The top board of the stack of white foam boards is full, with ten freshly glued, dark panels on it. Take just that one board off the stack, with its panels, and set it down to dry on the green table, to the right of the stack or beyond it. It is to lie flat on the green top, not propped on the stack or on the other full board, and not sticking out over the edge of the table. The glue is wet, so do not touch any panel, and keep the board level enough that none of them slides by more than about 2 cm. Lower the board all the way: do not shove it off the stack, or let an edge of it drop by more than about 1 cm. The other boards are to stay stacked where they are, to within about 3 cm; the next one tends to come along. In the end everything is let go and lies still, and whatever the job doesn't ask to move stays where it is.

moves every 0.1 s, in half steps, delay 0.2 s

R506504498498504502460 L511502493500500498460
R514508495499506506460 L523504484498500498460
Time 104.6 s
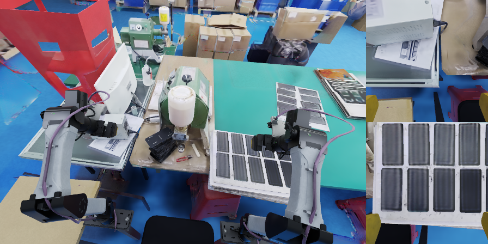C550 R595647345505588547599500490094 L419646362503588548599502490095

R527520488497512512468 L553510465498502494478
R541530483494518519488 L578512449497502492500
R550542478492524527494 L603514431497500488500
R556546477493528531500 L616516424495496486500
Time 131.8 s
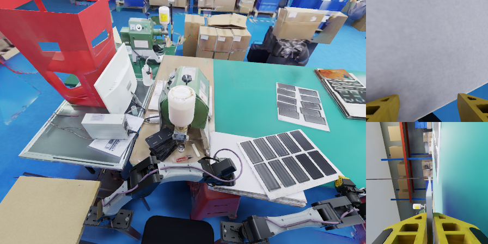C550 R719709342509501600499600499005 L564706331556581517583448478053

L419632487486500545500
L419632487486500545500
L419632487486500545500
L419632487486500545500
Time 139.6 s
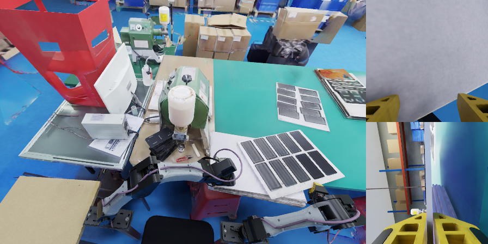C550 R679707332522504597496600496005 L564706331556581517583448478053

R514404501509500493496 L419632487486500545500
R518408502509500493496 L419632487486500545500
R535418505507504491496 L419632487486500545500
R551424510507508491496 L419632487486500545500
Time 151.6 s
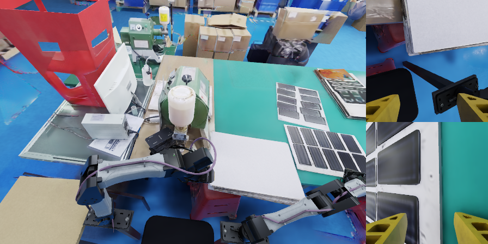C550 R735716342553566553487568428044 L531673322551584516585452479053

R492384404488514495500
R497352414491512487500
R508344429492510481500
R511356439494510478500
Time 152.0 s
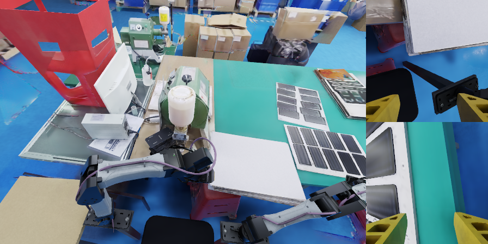C550 R729713333548573548479563426044 L531673322551584516585452479053

R516390450494510480500
R516418456495510484500
R519434458495510484500
R521434460495510484500
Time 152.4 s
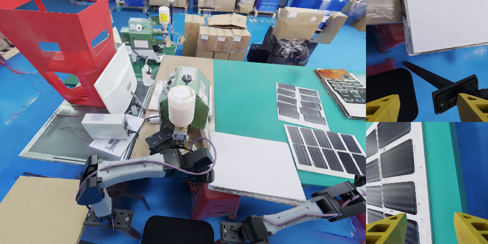C550 R728703330550572548480564426044 L531673322551584516585452479053

R523432460494510482500
R525430462494510480500
R525432464496508480500
R520444472497508484500
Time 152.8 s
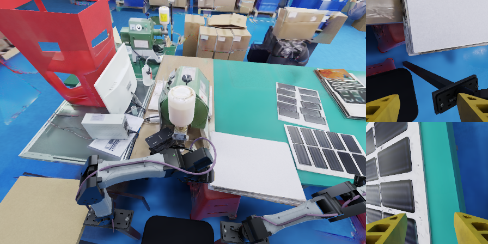C550 R728702329550572548480563425044 L531673322551584516585452479053

R515468485497504490500
R510494497
R504510506
R504508506
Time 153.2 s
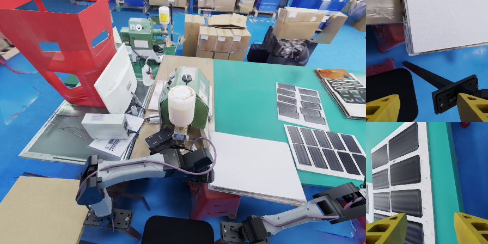C550 R730694325556569545481564425044 L531673322551584516585452479053

R504508506
R504508504
R502514504
R500520502
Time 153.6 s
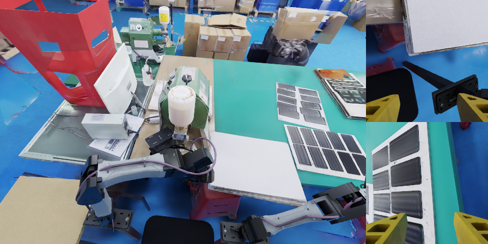C550 R731693325557569545482564425044 L531673322551584516585452479053

R498522502
R498518500
R498512500
R500506500
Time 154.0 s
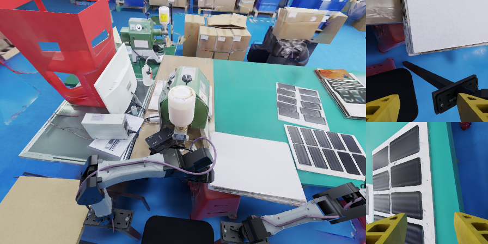C550 R731694325557569545482564425044 L531673322551584516585452479053

hold
hold
hold
hold
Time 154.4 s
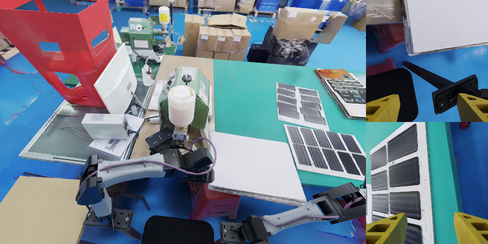C550 R731695325557569545482563425044 L531673322551584516585452479053

hold
hold
hold
hold
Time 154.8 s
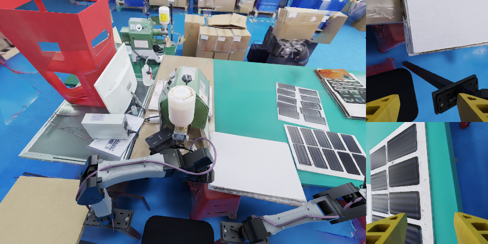C550 R731695325557569545481563425044 L531673322551584516585452479053

hold
hold
hold
hold
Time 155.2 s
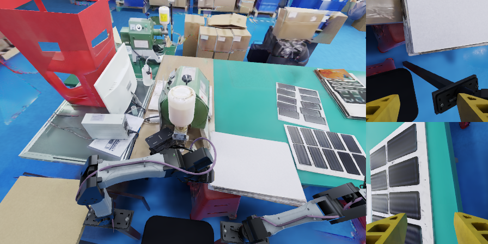C550 R731695325557569545481563425044 L531673322551584516585452479053

hold
hold
hold
hold
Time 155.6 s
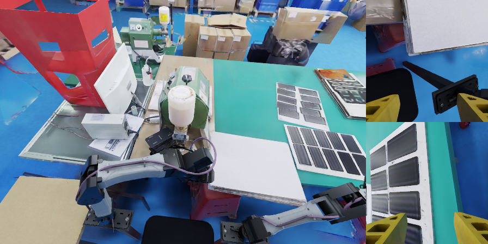C550 R731695325557569545481563425044 L531673322551584516585452479053

done
